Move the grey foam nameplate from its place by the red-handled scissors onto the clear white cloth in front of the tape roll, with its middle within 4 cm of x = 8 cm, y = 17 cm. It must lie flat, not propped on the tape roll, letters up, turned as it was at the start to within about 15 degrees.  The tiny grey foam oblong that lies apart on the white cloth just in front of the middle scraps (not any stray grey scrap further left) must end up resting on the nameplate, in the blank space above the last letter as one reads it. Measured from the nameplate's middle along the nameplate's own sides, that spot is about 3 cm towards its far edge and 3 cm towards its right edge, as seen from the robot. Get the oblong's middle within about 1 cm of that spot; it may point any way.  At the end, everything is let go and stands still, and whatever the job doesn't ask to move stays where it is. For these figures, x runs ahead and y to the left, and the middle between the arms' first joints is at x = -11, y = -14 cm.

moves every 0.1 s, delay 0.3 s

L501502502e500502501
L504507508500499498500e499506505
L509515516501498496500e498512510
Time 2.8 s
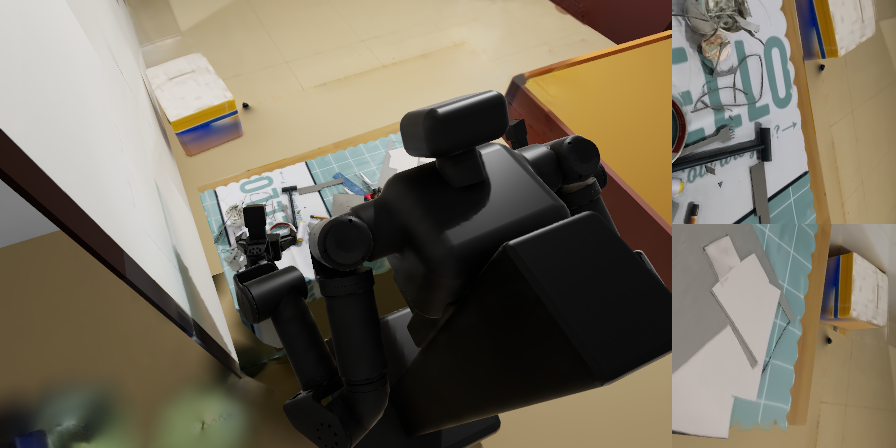C558 R602715441449559563578501562106e643681324 L454714379493559581599498510107e507684268

L516521524501498494500e498517514
L525527531501499492500e497522519
L533529538501500492500e496524523
L542530542499501493500e496525527
L551529544498504494500e495525529
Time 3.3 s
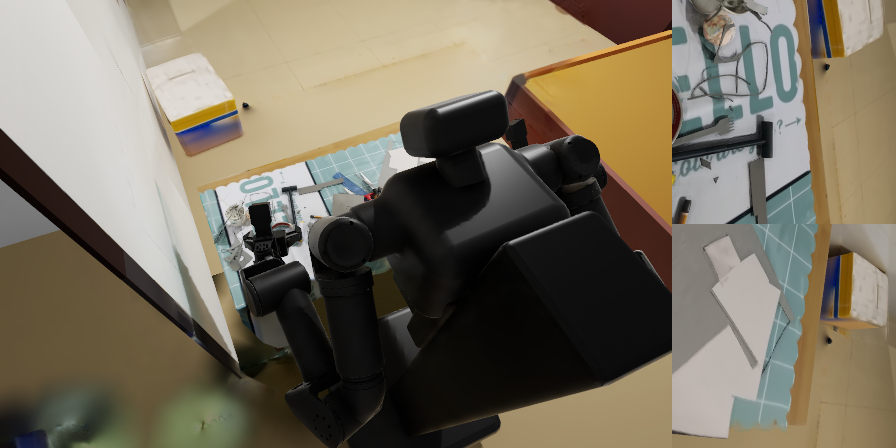C558 R602715441449559563578501562106e643681324 L461724389494559580599491514107e506691275

L558525544498506495500e495524531
L561522541497507497500e495522531
L562517536497508499500e495519530
L559513530497509501500e495516528
L554510524497509502500e496513525
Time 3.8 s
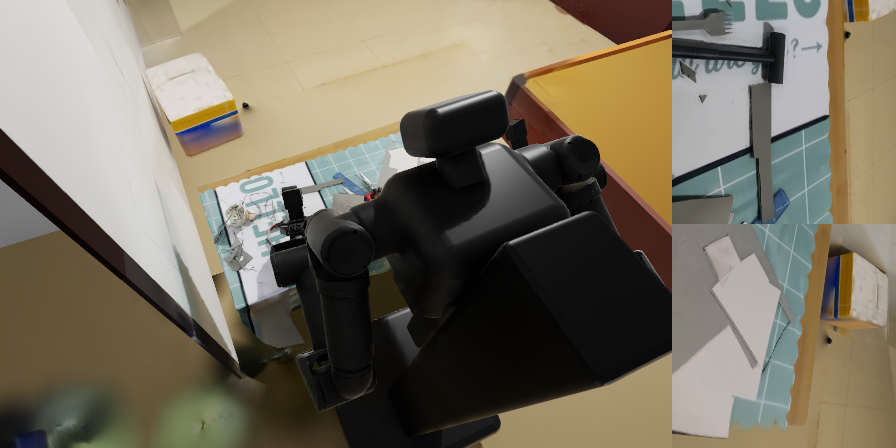C558 R602715441449559563578501562106e643681324 L486738409503564577598485509107e504701288

L545507518498508503500e496510521
L534504512499506503500e497507515
L521503506499504502500e498504509
L509501503e499502504
L502500501
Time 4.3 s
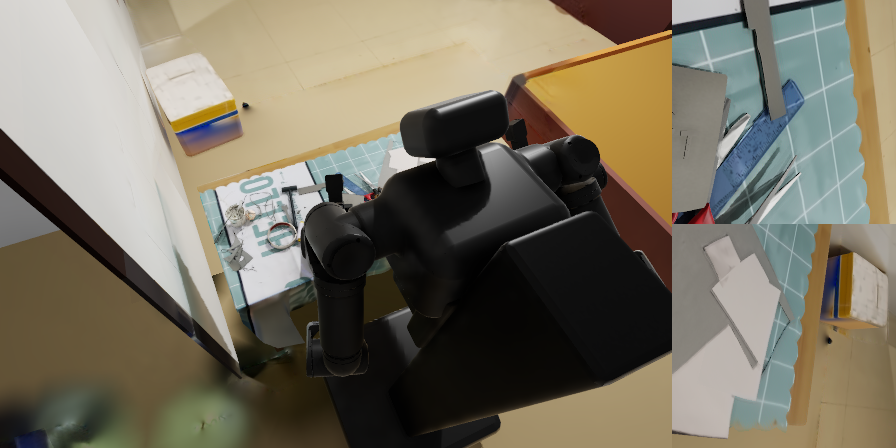C558 R602715441449559563578501562106e643681324 L506742418508567574599489499107e502707297

hold
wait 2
L500502501
L500504502
L500505502
L501505502e487500501
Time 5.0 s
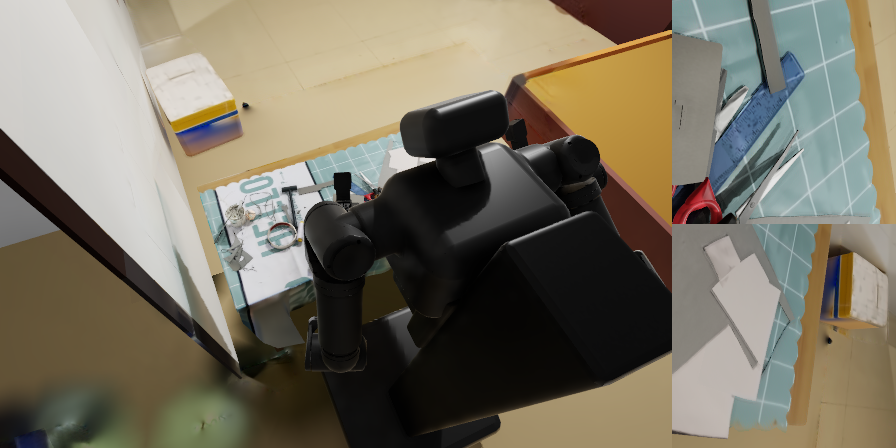C558 R602715441449559563578501562106e643681324 L508743419509567573599490497107e501708299

L501505502e484500502
L499505503
L500504503500501500500
L500504502
L501504502
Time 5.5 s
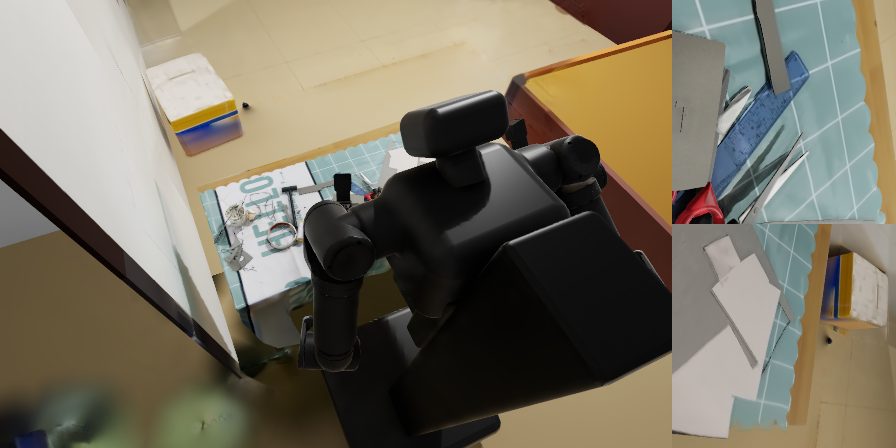C558 R602715441449559563578501562106e643681324 L508746420509567573599490497107e498708300

L501505502500501499500e488500502
L501505503e485500502
L498503502
L501503501
L500504500
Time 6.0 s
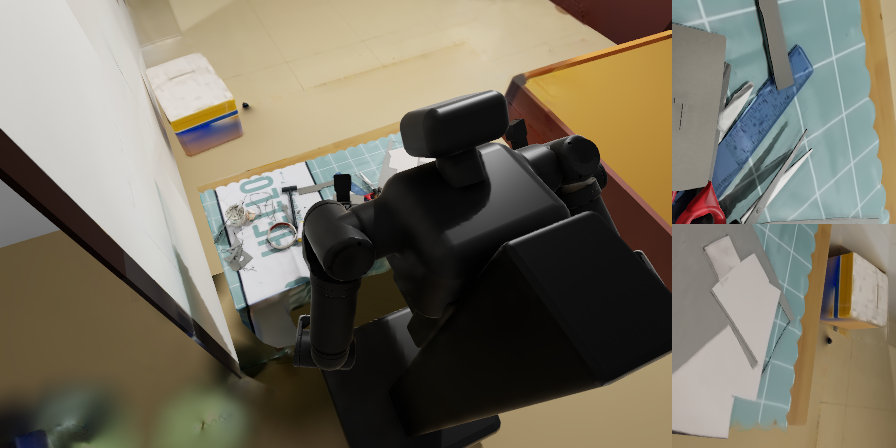C558 R602715441449559563578501562106e643681324 L508748421510567573599489496107e495708300

L500505500
L500505500e491499500
L501505499e489499500
L500503500
L501503500
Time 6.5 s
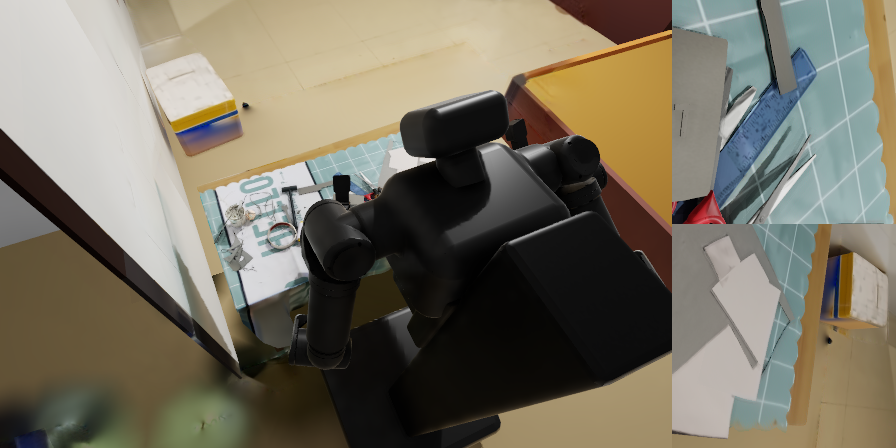C558 R602715441449559563578501562106e643681324 L508749421510567573599489496107e493708301

L500504500
L500505500
L501506500
L501507499e492499500
L500500500500500500500
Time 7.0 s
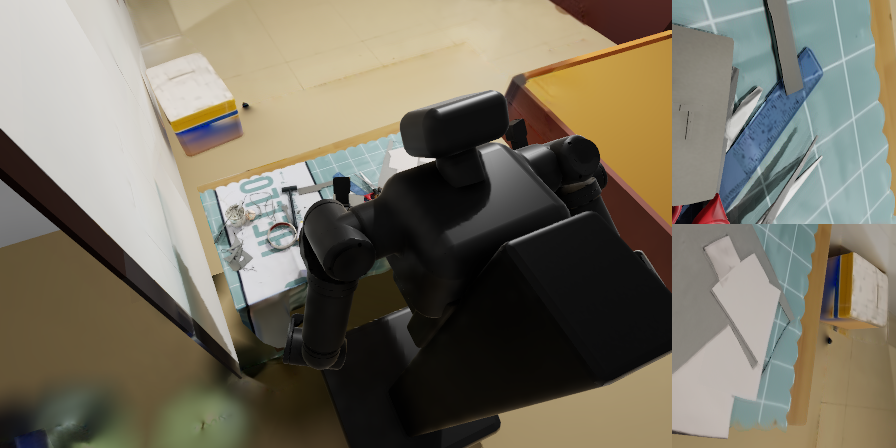C558 R602715441449559563578501562106e643681324 L508751422510567574599489496107e490708301

L500500500
hold
hold
hold
hold
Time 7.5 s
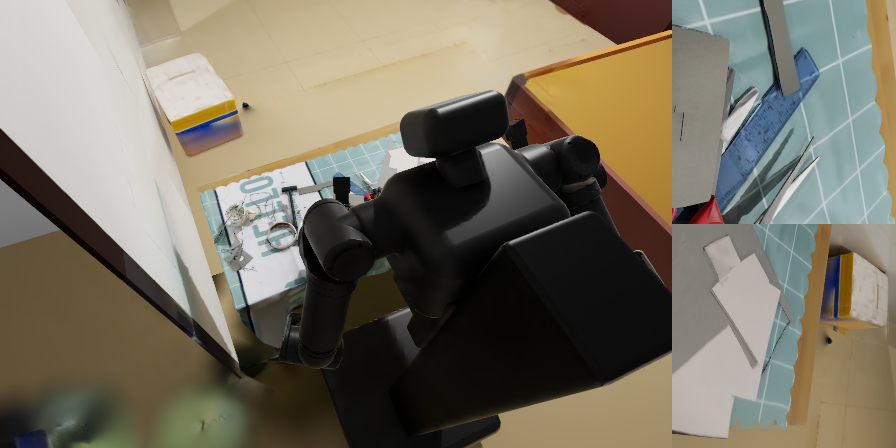C558 R602715441449559563578501562106e643681324 L508751422510567574599490496107e489707301

L500498497
L500495494
L499495495501500500482
L498498498501499500482
L498500500500499500486
L498501500500500500495
L498501499500500500495
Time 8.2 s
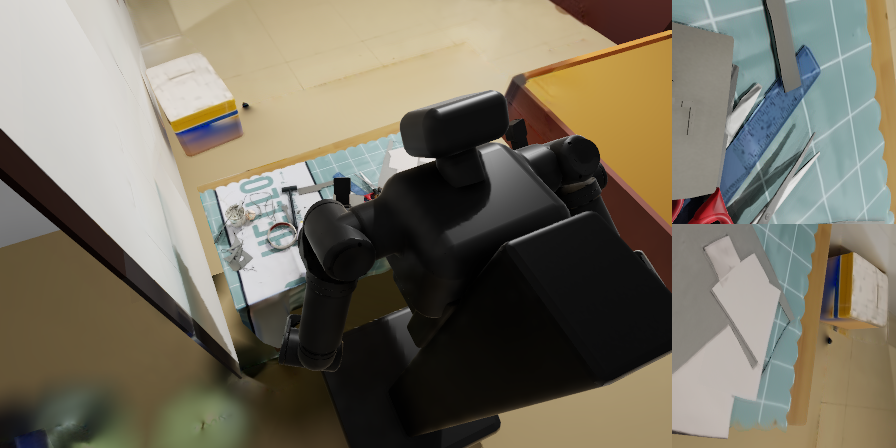C558 R602715441449559563578501562106e643681324 L508749421510566574599489496094e489707300

L498501499500500500495
L499492499499500500505
L499483499
L486468496504500502500
L472461490507499504500
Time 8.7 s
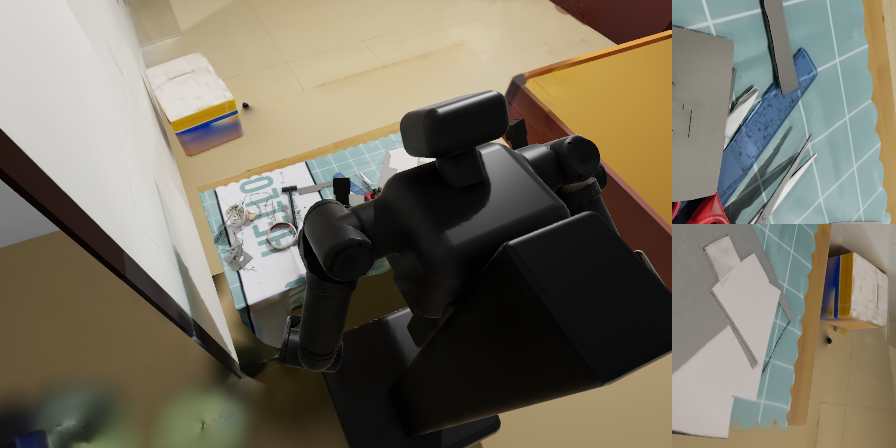C558 R602715441449559563578501562106e643681324 L508749420510567573599489496094e488706298

L460463482506499506500
L457465478505500505500
L454466477505500505500
L454467477504500504500
L472480486502499503500
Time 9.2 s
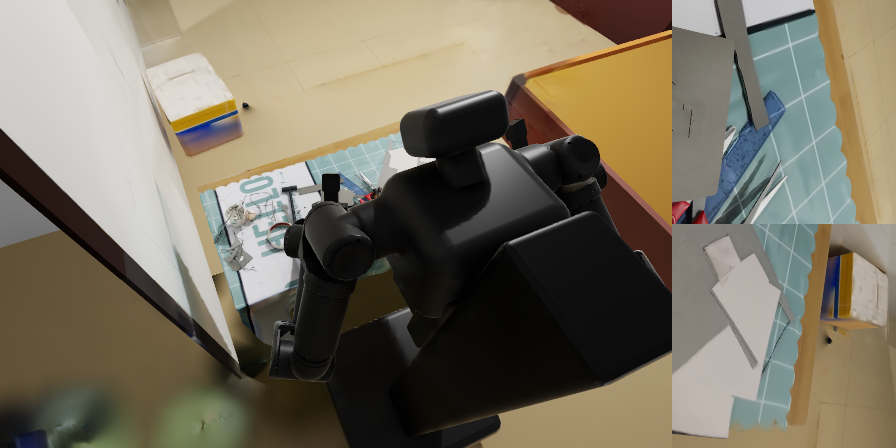C558 R602715441449559563578501562106e643681324 L495733414507562578600495495094e483701291

L488492496
L501498501e495497499
L501498501e495497500
hold
hold
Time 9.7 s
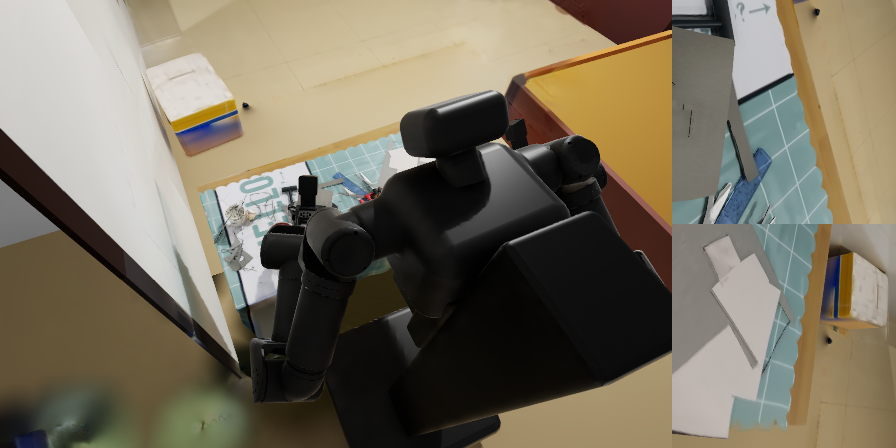C558 R602715441449559563578501562106e643681324 L483725408503560580600499497094e478694282

hold
L499501500501500499500e500498498
L493505496501499498500e503495492
L484513490500497497500e508490485
L477518483501496496500e512485479
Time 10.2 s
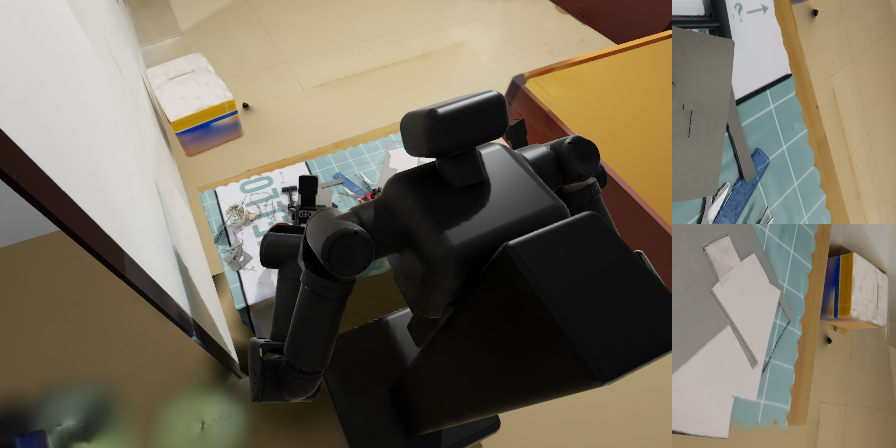C558 R602715441449559563578501562106e643681324 L483725408504559581600499496094e478693281

L471522475501496497500e516479473
L467526464500497498500e517474471
L466526456e518470471
L467525447498499502500e518467472
L471521443497501504500e517465474
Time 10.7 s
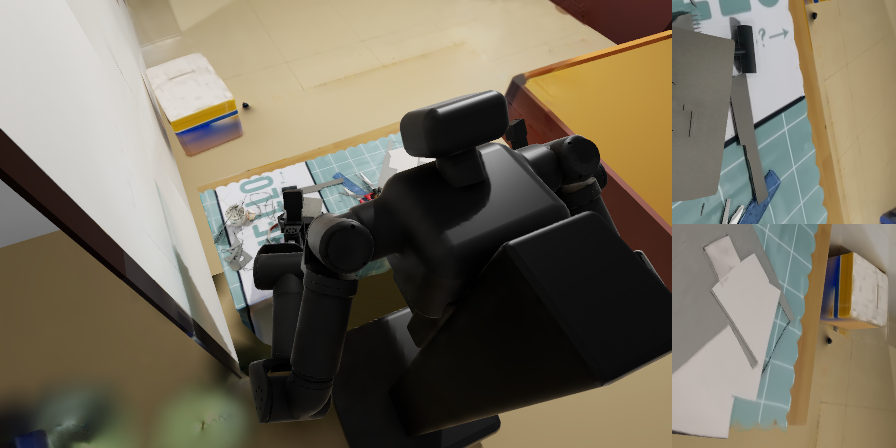C558 R602715441449559563578501562106e643681324 L471733397505555583600493499094e485683270

L476518443496502504500e514466478
L481513448496503504500e511470483
L487509457496503503500e508476488
L492505473497502502500e505484493
L496502488e502493497
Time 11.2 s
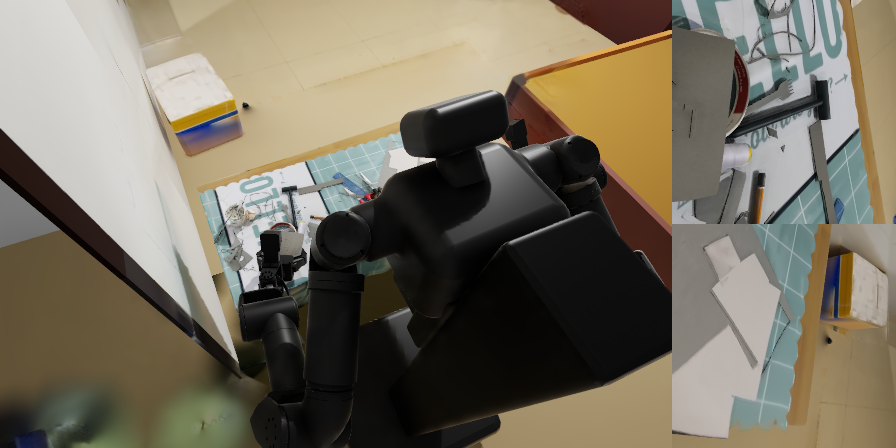C558 R602715441449559563578501562106e643681324 L461741373505558581600498495094e491671261

L498500497
hold
hold
hold
L499509500
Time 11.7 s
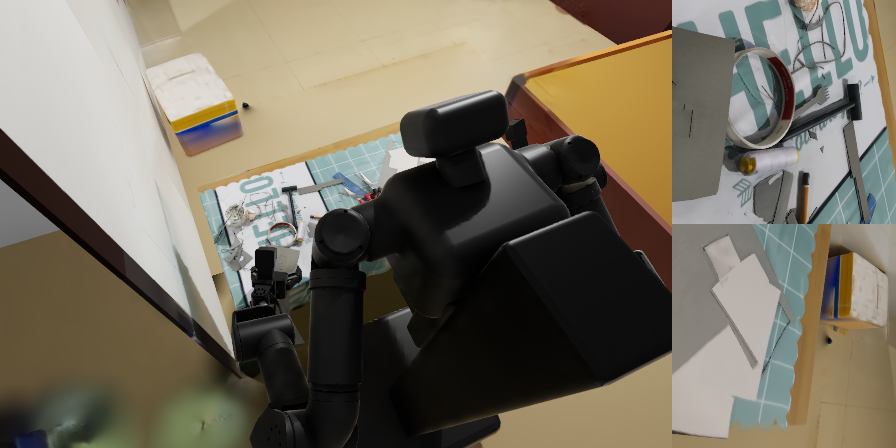C558 R602715441449559563578501562106e643681324 L459742366505560580600500494094e493667258

L500518500
L501519501
L501515502
L501510502
L501507501
L501503501501500500514
L501501501501500500513
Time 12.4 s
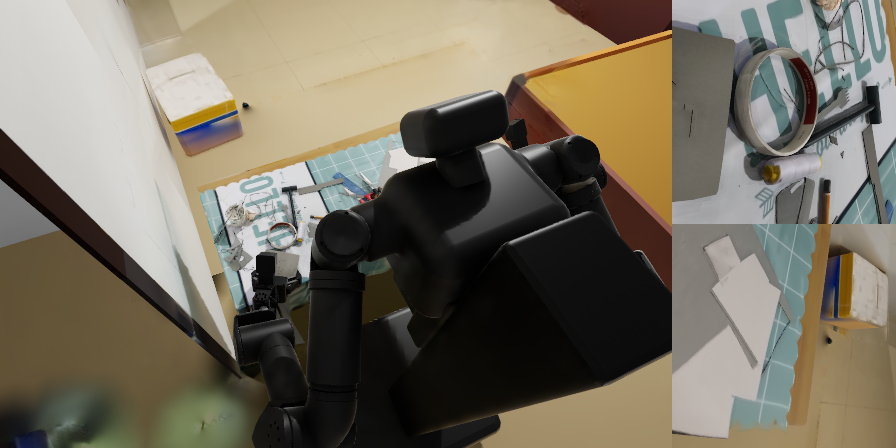C558 R602715441449559563578501562106e643681324 L459749366505560580600500494094e493670260

L501501501500500500510
hold
L502500501
L502500501
hold
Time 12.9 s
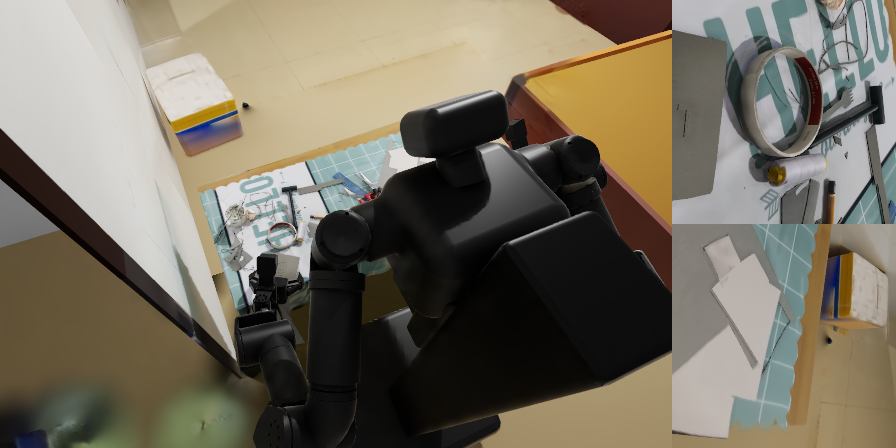C558 R602715441449559563578501562106e643681324 L459750366505560580600500494107e493670260

L500496501
L500492501
L500485500497507501500
L500481499494514502500
L498478500494517504500
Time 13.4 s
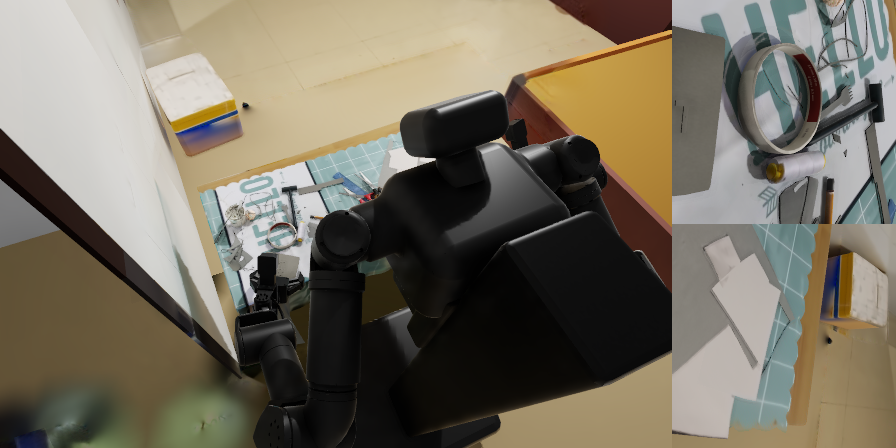C558 R602715441449559563578501562106e643681324 L460748367507561579600499492107e489668260

L499480499494517504500
L499482499493517504460
L499483499493518504460
L499484500494518504460
L498485500493517504460
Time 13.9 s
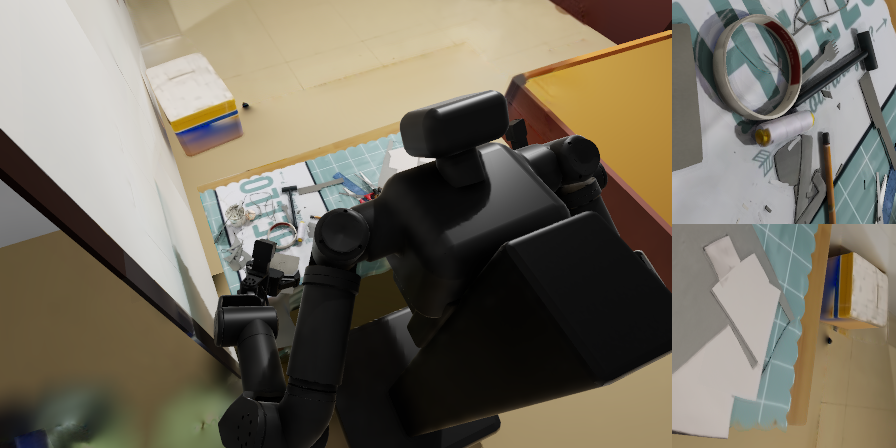C558 R602715441449559563578501562106e643681324 L460739366526570567593501463088e477661260

L498486500493517503460
L499486500494517503469
L498492500496510503485
L498497500499503502495
hold
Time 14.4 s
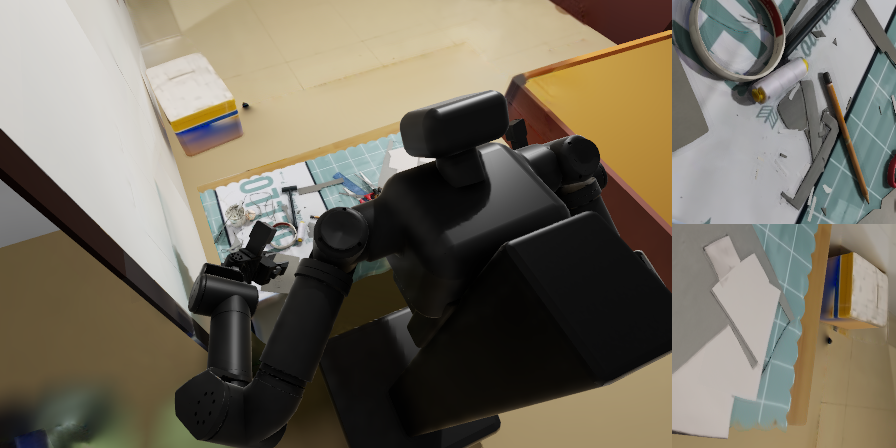C558 R602715441449559563578501562106e643681324 L460733366539578549579499438027e466656263

hold
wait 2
L501501501e500502501
L506505504499501499500e499508503
L515509508499503498500e497515506
L522512513499505498500e495522510
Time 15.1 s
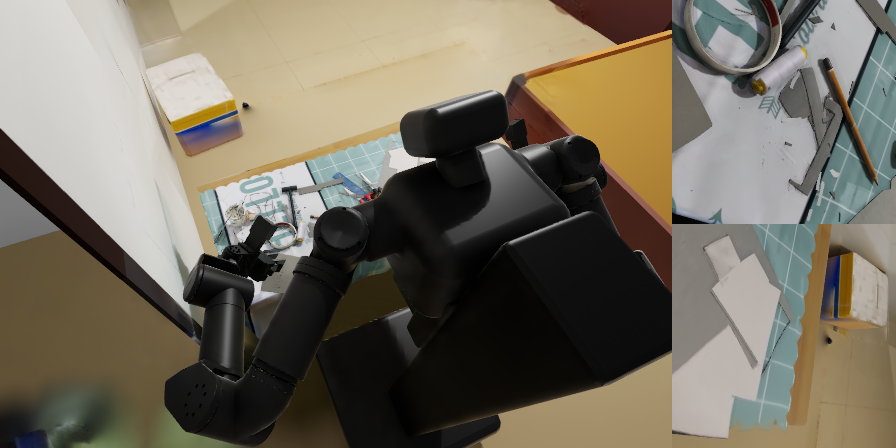C558 R602715441449559563578501562106e643681324 L460733366539579547577500436022e462657266

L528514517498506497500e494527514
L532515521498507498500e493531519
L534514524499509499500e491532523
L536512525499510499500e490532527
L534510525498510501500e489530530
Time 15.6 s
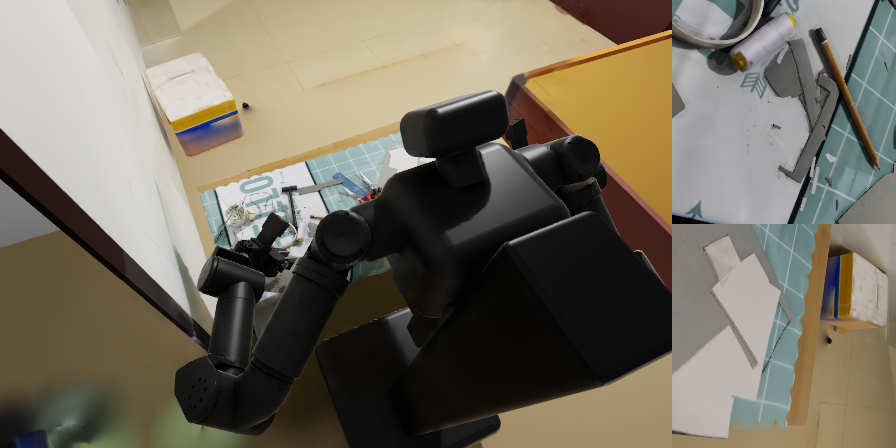C558 R602715441449559563578501562106e643681324 L471740373545580540571496429022e460667272

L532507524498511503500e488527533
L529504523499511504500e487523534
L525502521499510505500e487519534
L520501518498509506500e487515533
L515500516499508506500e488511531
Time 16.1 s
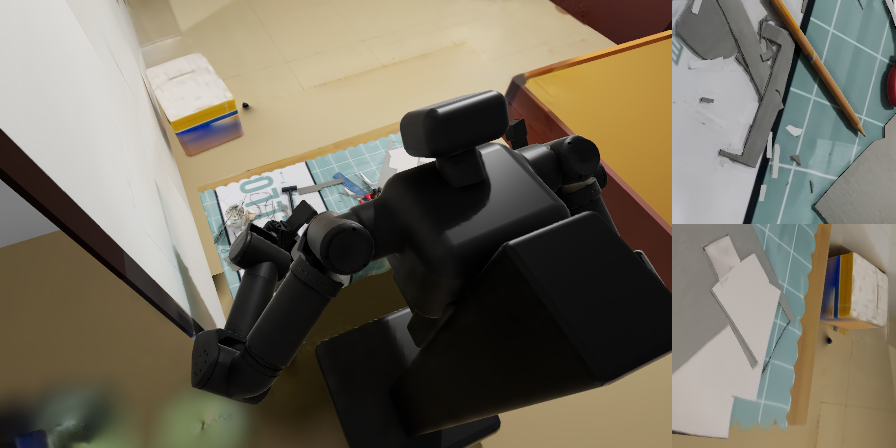C558 R602715441449559563578501562106e643681324 L484745383547583529559495419022e455679284

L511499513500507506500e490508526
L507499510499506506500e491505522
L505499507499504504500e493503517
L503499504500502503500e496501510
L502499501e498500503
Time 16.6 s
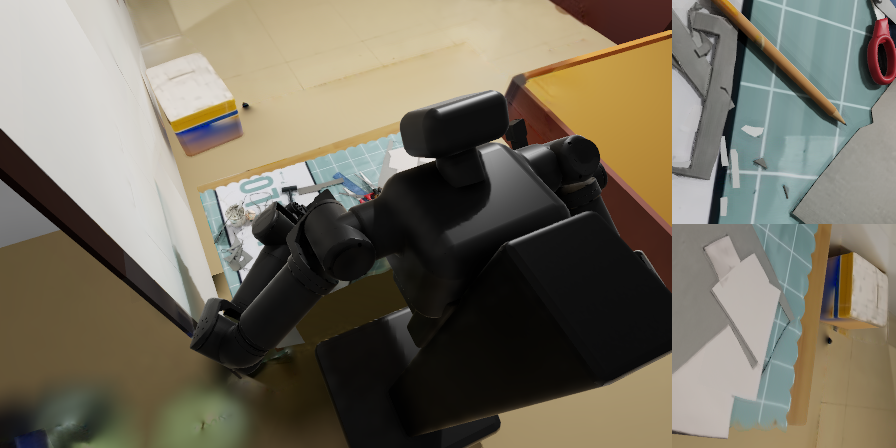C558 R602715441449559563578501562106e643681324 L490745390540589521549499413022e450685297

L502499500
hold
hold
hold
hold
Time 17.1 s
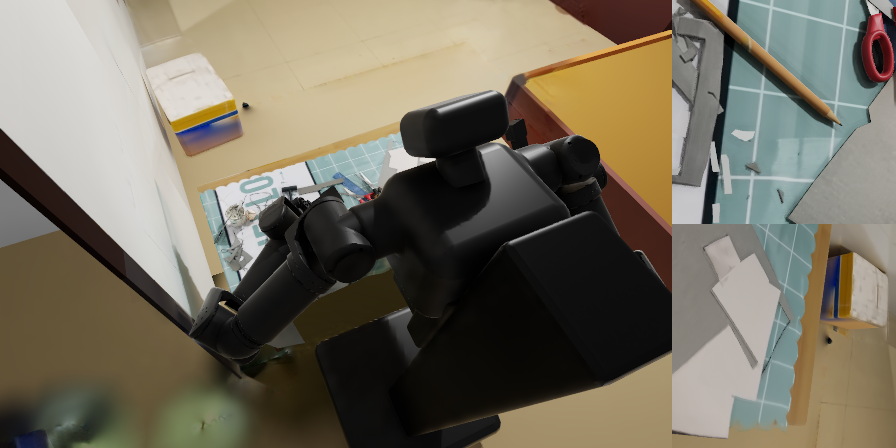C558 R602715441449559563578501562106e643681324 L491745391538590521547500412022e448686301

hold
L501502500500501500489
L502503501500501500489
L502505501500500500492
L503505502
L503505502
L502503501
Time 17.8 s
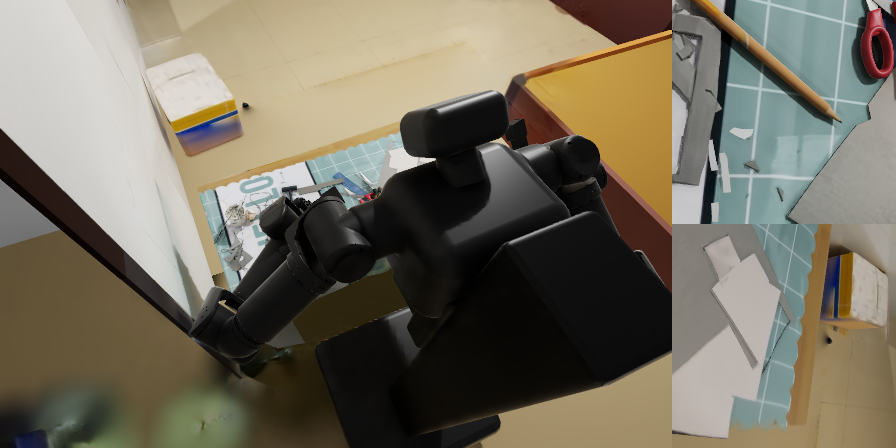C558 R602715441449559563578501562106e643681324 L492746391538590520547500412012e448686301

L500503500
L500503500
L500504500
L500504500
L500504500
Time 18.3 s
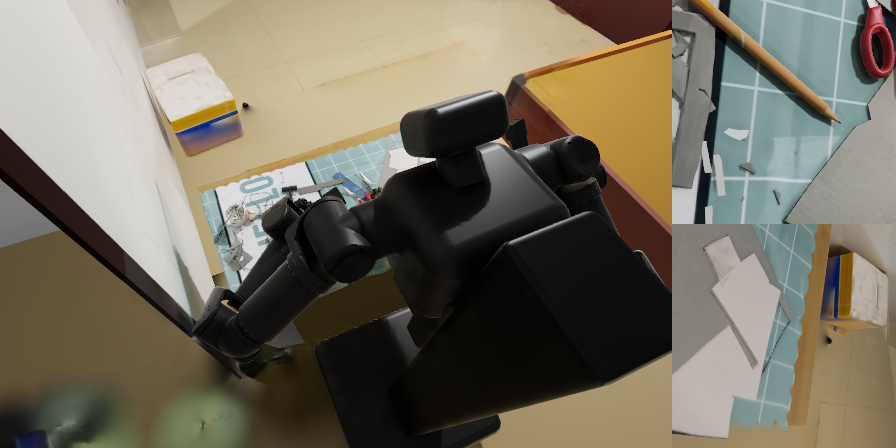C558 R602715441449559563578501562106e643681324 L493747391538590520547500412011e449687302

L500503500
L500503500
L500503500
L501503500
L501503500
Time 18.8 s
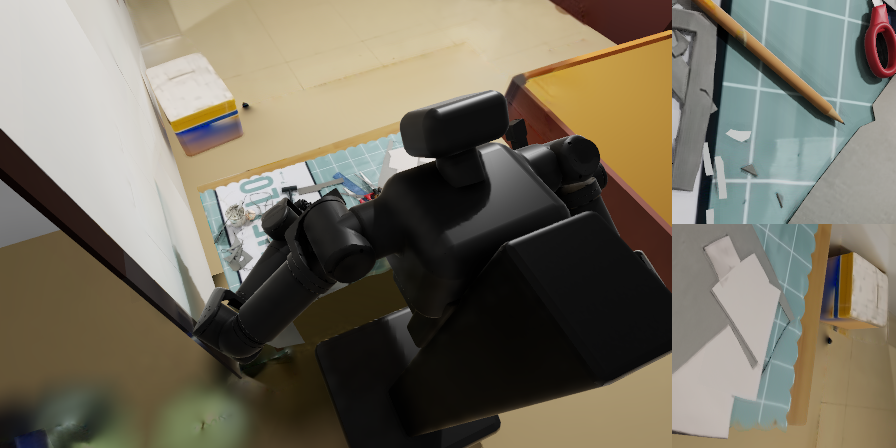C558 R602715441449559563578501562106e643681324 L492748391538590520547500412011e449687302

L500500500
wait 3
L500500499
L501500497
L499500496
L496500497
L494500498
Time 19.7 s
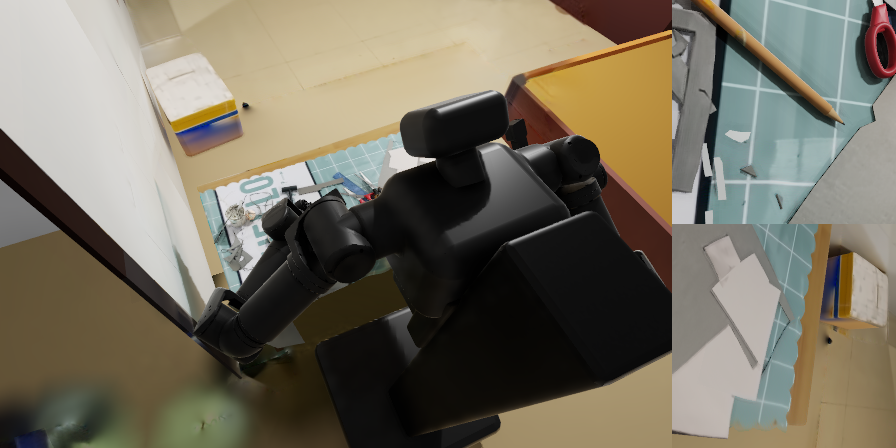C558 R602715441449559563578501562106e643681324 L493748391539590520547500412011e449687301

L494501498
L495502499
L497503499
L498502500500500501489
L498502500500500501489
